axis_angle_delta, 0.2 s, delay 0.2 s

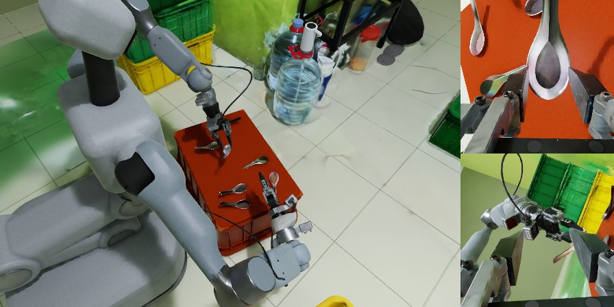R 372 -219 407, 21 95 23, 39 14 -91, 45. L 367 9 347, 1 -64 -77, -77 48 -41, 36. Camera -52 -659 1318, 33 51 -79, 84 -55 0

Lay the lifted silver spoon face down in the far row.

right position: 0.0 0.0 0.0; gripper: 4.4
left position: 1.6 -2.2 3.0; rotation: -0.57 -0.67 -0.47 27.0; gripper: 2.5
